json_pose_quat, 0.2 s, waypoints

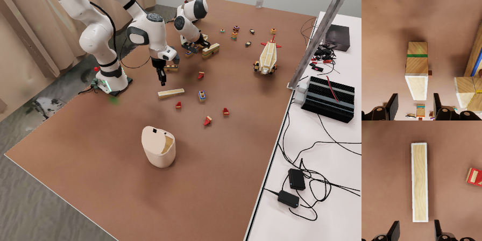R 318 -465 119, 0 -1 -100, 75 -66 0, 49. L 365 15 96, 18 68 -71, -97 25 0, 50. Camera 861 -1146 848, -33 52 -78, 87 50 -3
{"right": {"position": [0.318, -0.465, 0.119], "rotation": [0.003, 0.912, 0.411, -0.001], "gripper": 0.049}, "left": {"position": [0.365, 0.015, 0.096], "rotation": [0.302, -0.565, 0.732, 0.232], "gripper": 0.050}}

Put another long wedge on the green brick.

{"right": {"position": [0.321, -0.460, 0.116], "rotation": [0.004, 0.912, 0.411, 0.000], "gripper": 0.050}, "left": {"position": [0.365, 0.014, 0.095], "rotation": [0.305, -0.564, 0.732, 0.231], "gripper": 0.049}}
